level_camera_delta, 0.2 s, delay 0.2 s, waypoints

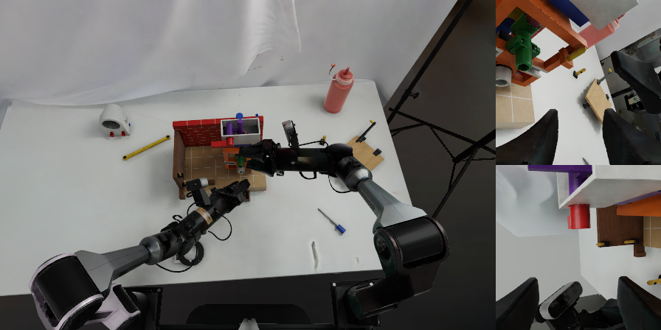R -4 691 343, -95 27 16, 27 96 -3, 61. L -26 760 296, 63 32 71, 60 -78 -18, 34. Camera 940, -1 91 42, 100 1 0

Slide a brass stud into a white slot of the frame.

R500500500500500500501 L505520465512524532501
